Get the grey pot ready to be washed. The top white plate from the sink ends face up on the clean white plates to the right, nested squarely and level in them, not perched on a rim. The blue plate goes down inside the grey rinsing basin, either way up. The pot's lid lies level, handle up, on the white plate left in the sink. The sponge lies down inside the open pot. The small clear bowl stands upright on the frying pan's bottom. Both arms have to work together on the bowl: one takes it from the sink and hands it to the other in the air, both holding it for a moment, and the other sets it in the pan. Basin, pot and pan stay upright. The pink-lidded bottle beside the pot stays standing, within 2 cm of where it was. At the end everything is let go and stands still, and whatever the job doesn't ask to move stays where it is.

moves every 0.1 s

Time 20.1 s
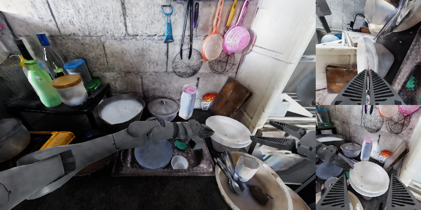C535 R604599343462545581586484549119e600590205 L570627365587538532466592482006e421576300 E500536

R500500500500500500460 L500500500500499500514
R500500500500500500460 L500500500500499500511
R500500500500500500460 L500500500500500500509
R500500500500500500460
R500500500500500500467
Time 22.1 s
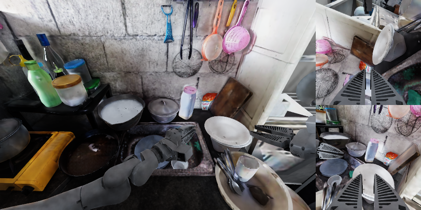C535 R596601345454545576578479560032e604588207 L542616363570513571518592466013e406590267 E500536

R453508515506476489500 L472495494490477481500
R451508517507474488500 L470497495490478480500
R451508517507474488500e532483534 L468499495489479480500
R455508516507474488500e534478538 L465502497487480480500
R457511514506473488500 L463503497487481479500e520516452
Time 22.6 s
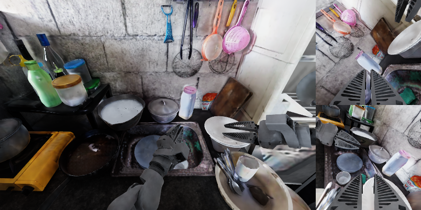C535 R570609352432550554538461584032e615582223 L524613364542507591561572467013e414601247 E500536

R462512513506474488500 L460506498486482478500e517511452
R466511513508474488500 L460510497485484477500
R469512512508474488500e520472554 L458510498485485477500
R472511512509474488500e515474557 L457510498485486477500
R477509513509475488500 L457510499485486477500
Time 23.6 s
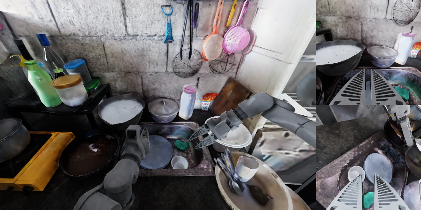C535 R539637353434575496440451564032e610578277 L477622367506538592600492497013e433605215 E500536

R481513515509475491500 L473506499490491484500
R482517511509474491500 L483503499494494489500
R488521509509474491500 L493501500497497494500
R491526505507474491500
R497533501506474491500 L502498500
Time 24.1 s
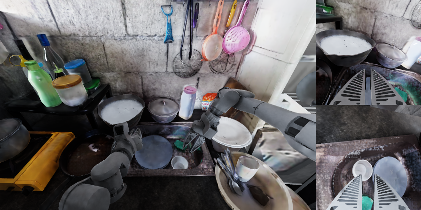C535 R537653355457588480411462523032e592572300 L470624367504545589598479506013e442606213 E500536

R500537498506474492500 L501499499
R500538493504475493500e478463530 L501499499
R507535498504475492500e472458530
R514530502505477492500e470466525
R519527503505478492500e471475519
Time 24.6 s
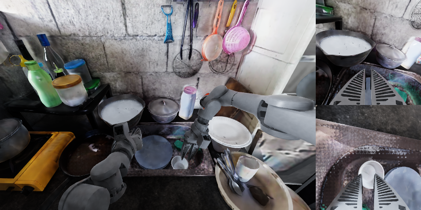C535 R537670352475593475404472493032e579565310 L470624367504544589597478506013e442606213 E500536

R516515503503484494500e479482513
R507504504502491497500e487488508
R494496506501497501500
R493498499
R496499496
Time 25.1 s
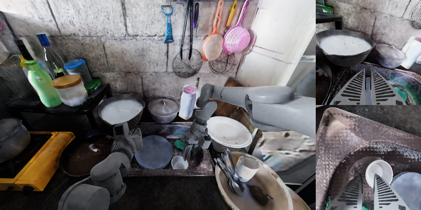C535 R541673354482595475405477481032e573561313 L470624367504545589597478506013e442606213 E500536

R497500495
R497500495
R498500496
R499501497
R499501498
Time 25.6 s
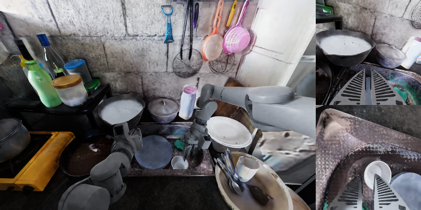C535 R540673353481595474405476481032e573561313 L470624367504545589597478506013e442606213 E500536

hold
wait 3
R501512500
R501524500500501500500
R497527501e482514495
R496525501e481515494
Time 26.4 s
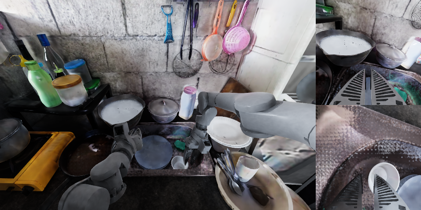C536 R543680349481595474404476483032e568564309 L471622365505545589597478506013e442604211 E500536

R495513504e490508496
R496505501e500502498
R494497508
R494497508
R496498505
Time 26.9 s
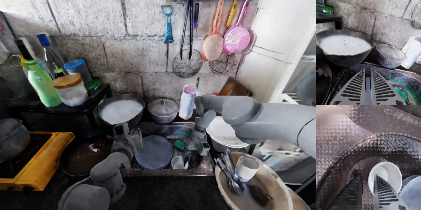C536 R542682350481595475404476483033e564566308 L471622365505545589597478506013e442604211 E500536

R499499503e504500500
R497500502e505500500
R500499503
R498498503
hold
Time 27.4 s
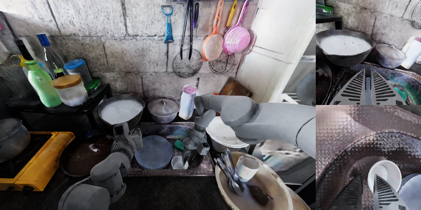C536 R541682350481595475404476483033e564566308 L471622365505545589597478506013e442604211 E500536

hold
hold
hold
hold
hold
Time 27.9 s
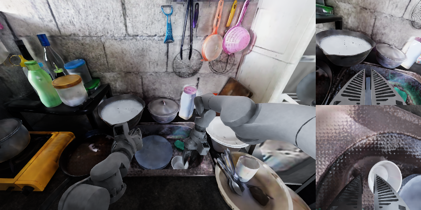C536 R542682350481595475404476483033e564566308 L471622365505545589597478506013e442604211 E500536

R500500500500500501467 L500499500500500500520
R500500500500500501467 L500499500500500500520
R501500501500500500486 L500499500500500500513
R501500501500500500494 L500499500500500500505
R500500500500500500494
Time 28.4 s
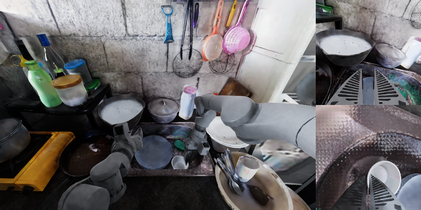C536 R541682350480595475405475483006e566564309 L471622365505545589597478505031e442604211 E500536

R500500500500500500494
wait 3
R500485499
R500470500
R492452506502501501494
R490440512504502502494e552438511
R475440523506504505494e536447507
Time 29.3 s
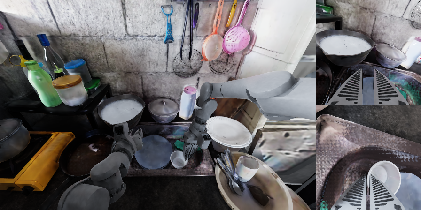C536 R537665351478594476405473484006e579548313 L471622365505545589597478505031e442604212 E500536

R463450534509505507494
R458463534509505507494 L504502502500499500500
R456465533509506507494 L508503504500498500500
R453466533509506508494 L511505507501496500500
R453466533509506508494 L512506508501495500500
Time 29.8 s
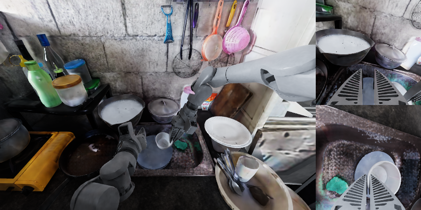C536 R515648366464593492408464489006e583536314 L475624366502544590597478509031e445605213 E500536

R455467530509505507494 L511507507500496500500
R458469528508505507494 L510505507500497500500
R469476521506504505494 L507503506
R479483515504503503494 L505502504501498500500
R488490508502501502494e500502500 L502501502
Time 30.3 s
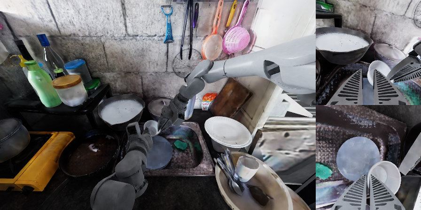C536 R499637377456590504410457491006e583531315 L479626369498544590597477513031e449606216 E500536

R494494503e501503499 Le496501502
Le495501502
hold
L502501500
L502501500
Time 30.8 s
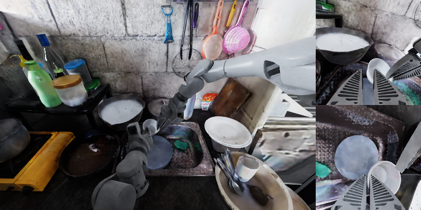C536 R499636377456590505410456491006e583532315 L479626369498544590597478513031e449606217 E500536

hold
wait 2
L500503507
L500507515499500501500
L500508520
L500509521498500501500
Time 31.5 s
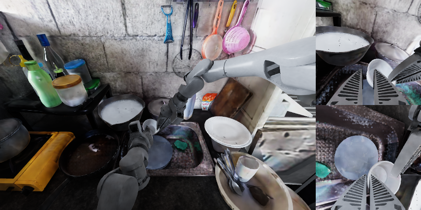C536 R499636377456590505410456490006e583532315 L479629375497545589597479514031e449607222 E500536

L500508518
L501506515e496503519
L501503508e494502512
L497500504
L498499501
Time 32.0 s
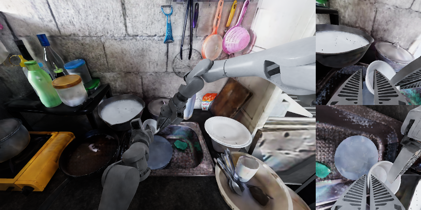C536 R499636377456590505410456490006e583532315 L479631379497546589597480514031e449608228 E500536

hold
hold
L499500500500500500469
L499500500500500500469
L500500500500500500485
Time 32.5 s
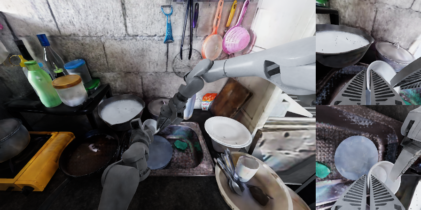C536 R499636377456590504411456490006e583532315 L479631379497546589597480514009e448608228 E500536

L500500500500500500491
L500500500500500500492
L500500500500500500492
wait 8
R500500500500500500526
R500500500500500500526
R500500500500500500520
hold
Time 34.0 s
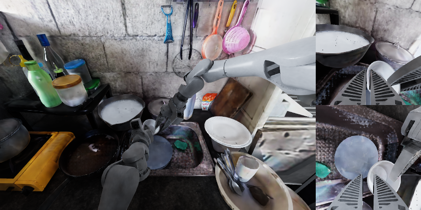C536 R499636377456590504410456490030e584532315 L479631379497546589597480514008e448608228 E500536

hold
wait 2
R507487499
R515474498
R533486499500501501500
R547507498500502501500
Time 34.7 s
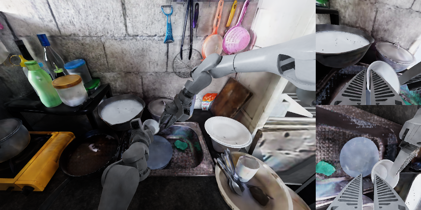C536 R507632377455589505411456490030e589530312 L479631379497546589597480514008e447608227 E500536

R541534491498506502500 L490487492500506498492
R525549485497509505500 L479475484500512496492
R518559483496510505500 L467464475501517496492
R517560483496510505500e517540482 L462461470500521495492e444488483
R515557483496509505500e514540482 L453469471500517497492e446484483
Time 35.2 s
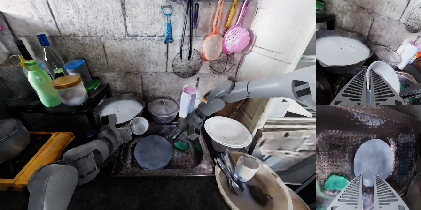C536 R519656371450586508414450505030e600542305 L462617370523545587595471490008e430604220 E500536

R514554482496509506500 L447478475501512499492
R511540488497507504500 L443491479500506500492
R508528492498505502500 L439501482
R505514496 L438505483e463470473
R503506498 L437504484e464466474
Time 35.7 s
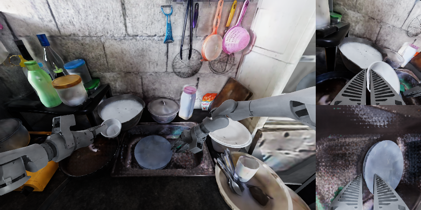C536 R523670366446584509417446514030e603552301 L431612362529543585594470483008e410593210 E500536

L437514483497501501492
L441523484494501500492
L460545488487500501492
L479562492483500501492
L492561495483500501492
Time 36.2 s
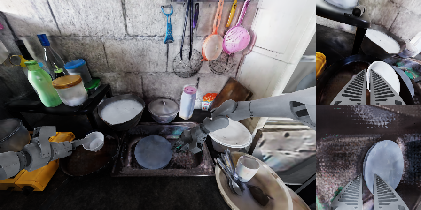C536 R523671366446584509417446514030e603552301 L411632355530558575594467488008e398583210 E500536

L494555498484500501492e482492527
L496537500491500501492e485490517
L495522501497500501492
L499511500
L499505499
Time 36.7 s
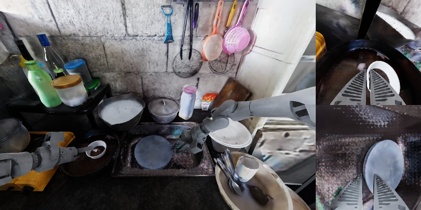C536 R523671366446584509417446514030e603552301 L410646356530567568594466492008e394581216 E500536

hold
hold
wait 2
R495508501 L499501499500500501526
R489517502 L499500499500500500526
R485519501 L496485491500500500521
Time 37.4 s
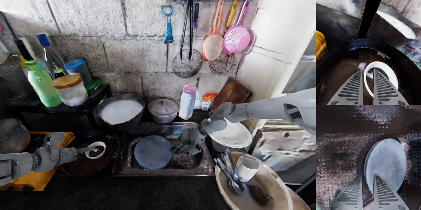C536 R521675367447584509417446515030e600554301 L409645355529567568594466492029e393580215 E500536

R485517502 L492470482500500500506
R489508502 L496456476504508505500e484465473
R494502500 L498448475509515510500e480449466
R496498501 L500452479511519514500
R496497502 L501460482511519514500
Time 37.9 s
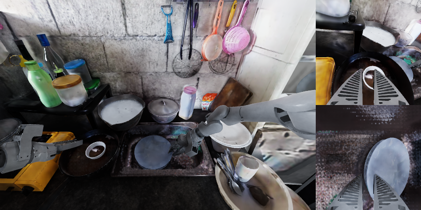C536 R519679367447584509417446515030e597558302 L405621346534561572594483470031e388564203 E500536

R496497502 L502471487508515511500
R497497502 L502481490506510507500
R498499500 L502490495503505503500
L501497498
hold
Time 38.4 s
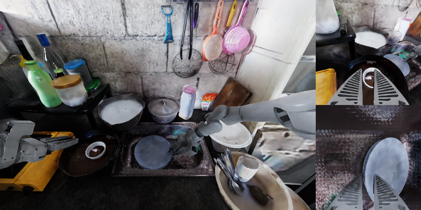C536 R518679367446584509417446514030e597558302 L406614343538559572591493458031e387557199 E500536

hold
hold
R500500500500499500469
R500500500500499500469
R499499499500500501488
R500499499500500500494
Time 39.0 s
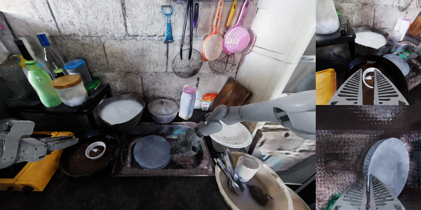C536 R518678367446584509417445514006e597557302 L406614343538559572591493458031e387557199 E500536

R500500500500500500494
R501500501500500500494
R501487500
R500476499
R506457493502502503494
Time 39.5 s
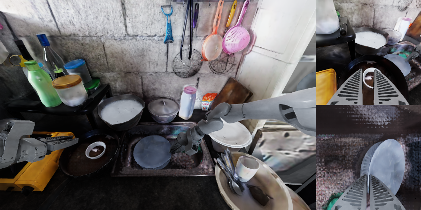C536 R518672365445583508418445514005e601554301 L406614343538559572591493458031e387557199 E500536

R512445485504503504495
R516440479504504505496
R516439477503503505496
R512438476503502505497
R508437477503502505497e531487454
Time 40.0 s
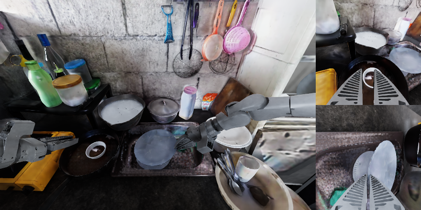C535 R521645355439578514423437513003e621541287 L405615345537559572591493459031e387558200 E500536

R501435483502504505497e524491458
R495435487501505504497
R488433497501506504497
R483432506502508503497
R474443520502509502497
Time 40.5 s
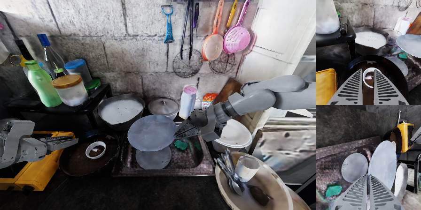C535 R516613352436574521429433521003e627536276 L405615345537559572591493458031e387558200 E500536

R465453531502510502497
R459473541502509501497
R455489546501508500497
R453498548500508500497
R453501547500508500497e460503550
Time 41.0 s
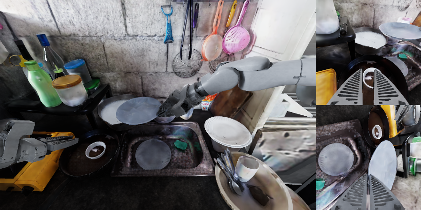C536 R496601372439572533435431531003e616529292 L406614343538559572590493458031e387557199 E500536

R453501546500507499497e456508545
R455507543499507499497
R453511542497507497497
R452514542495506494497
R453524534491503487497
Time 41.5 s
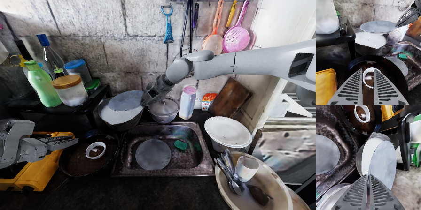C536 R475605396450578537435438543003e588532312 L406614343538559572590493458031e387557199 E500536

R460530524490500485497
R466522511493498489497
R476525502494498492497
R484531501494499493497
R489531499495499495497
